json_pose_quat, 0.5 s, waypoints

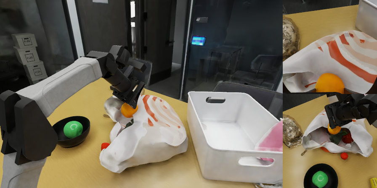R 508 26 178, 66 -6 -75, -20 -98 -9, 54. Camera 72 -319 510, 74 49 -46, 54 -84 -2
{"arm": {"position": [0.508, 0.026, 0.178], "rotation": [0.007, -0.929, 0.108, -0.355], "gripper": 0.054}}

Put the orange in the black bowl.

{"arm": {"position": [0.371, 0.181, 0.177], "rotation": [0.046, -0.936, -0.085, -0.339], "gripper": 0.050}}
